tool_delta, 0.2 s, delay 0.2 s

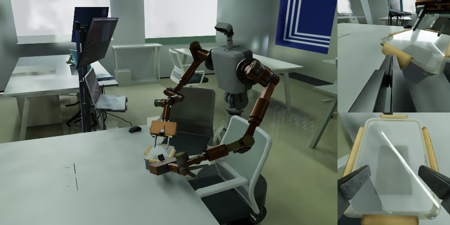R -46 804 1620, -15 75 -65, -97 0 22, 69. L -68 820 1446, -50 31 81, 85 -1 53, 0. Camera 896, 0 34 94, 100 0 0

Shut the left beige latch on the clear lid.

R497500501500496500499 L484504510499500501500
